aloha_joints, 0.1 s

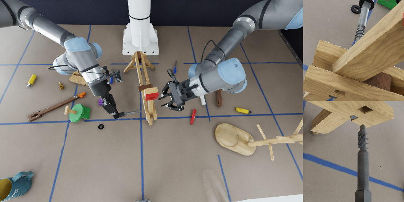R joints 35 -59 85 -40 83 -36, 620 -115 151, 64 35 -68, 70 11 71, 18. L joints -48 -132 -68 -149 -139 -18, 567 98 161, -5 -58 -81, -89 -34 30, 31. Camera 807 5 703, -41 7 -91, 6 100 5
[-0.841, -2.305, -1.193, -2.592, -2.434, -0.307, 0.35, 0.615, -1.022, 1.482, -0.702, 1.451, -0.628, 0.21]

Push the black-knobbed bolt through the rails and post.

[-0.841, -2.305, -1.193, -2.592, -2.434, -0.307, 0.35, 0.614, -1.012, 1.471, -0.709, 1.444, -0.611, 0.00]
